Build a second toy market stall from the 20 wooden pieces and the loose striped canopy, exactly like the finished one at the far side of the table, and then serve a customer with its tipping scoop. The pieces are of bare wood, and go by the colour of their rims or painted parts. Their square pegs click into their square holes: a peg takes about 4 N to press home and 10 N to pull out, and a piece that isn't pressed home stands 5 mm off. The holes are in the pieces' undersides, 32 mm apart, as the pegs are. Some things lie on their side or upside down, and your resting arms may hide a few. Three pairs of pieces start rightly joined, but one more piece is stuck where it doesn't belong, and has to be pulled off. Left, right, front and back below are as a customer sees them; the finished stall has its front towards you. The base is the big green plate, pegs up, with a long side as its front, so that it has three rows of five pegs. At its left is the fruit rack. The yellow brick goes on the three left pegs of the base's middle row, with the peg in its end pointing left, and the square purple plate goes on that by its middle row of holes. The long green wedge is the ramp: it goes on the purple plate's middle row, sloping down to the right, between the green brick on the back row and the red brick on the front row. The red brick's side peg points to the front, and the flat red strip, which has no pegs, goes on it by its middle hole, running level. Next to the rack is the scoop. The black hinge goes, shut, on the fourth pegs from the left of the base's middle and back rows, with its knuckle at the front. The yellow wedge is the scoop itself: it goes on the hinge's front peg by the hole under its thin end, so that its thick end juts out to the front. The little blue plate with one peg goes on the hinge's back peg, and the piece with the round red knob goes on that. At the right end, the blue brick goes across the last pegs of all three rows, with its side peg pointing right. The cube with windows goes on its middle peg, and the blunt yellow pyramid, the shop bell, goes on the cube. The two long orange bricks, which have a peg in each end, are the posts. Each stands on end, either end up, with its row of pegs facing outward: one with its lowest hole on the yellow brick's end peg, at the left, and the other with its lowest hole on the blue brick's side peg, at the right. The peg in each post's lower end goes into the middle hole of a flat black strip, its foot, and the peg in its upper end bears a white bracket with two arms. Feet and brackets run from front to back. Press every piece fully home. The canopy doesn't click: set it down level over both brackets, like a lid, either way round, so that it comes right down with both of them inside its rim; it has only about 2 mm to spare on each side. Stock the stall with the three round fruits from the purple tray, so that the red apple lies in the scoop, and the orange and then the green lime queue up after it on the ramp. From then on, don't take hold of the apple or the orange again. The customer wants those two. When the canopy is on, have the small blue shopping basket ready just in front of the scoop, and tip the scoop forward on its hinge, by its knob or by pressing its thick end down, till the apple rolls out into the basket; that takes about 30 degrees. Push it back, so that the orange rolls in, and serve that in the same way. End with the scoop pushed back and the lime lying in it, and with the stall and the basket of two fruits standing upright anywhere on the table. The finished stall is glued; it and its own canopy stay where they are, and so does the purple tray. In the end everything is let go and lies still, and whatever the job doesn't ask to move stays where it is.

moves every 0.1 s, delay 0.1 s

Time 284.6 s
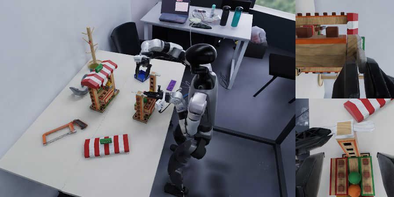C544 R490675468482565426411521541049e539655508 L492687451401499515501400500004e554721420

L500505500499500498497
L500495498501500502496
L500496499500500501520
L500497499500500500520
L501498499500500500515
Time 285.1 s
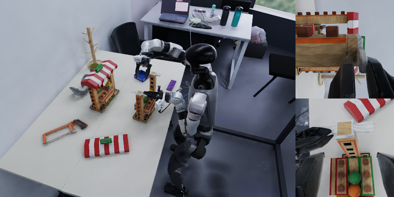C544 R490675468482565426411521541049e539655508 L492687452401500516500400500015e553721420

L501498499
hold
hold
hold
R510499517490503500500 L499499490
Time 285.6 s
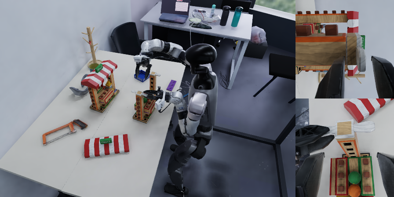C544 R490675468482565426411521541049e540655510 L492687452401500516500400500023e553721420

R519499534479506501500 L499500481
R533496551472510504500 L494499471497500502500
R541491550472510508500 L490498467494500505500
R545485553479512511500 L479495459485499509509
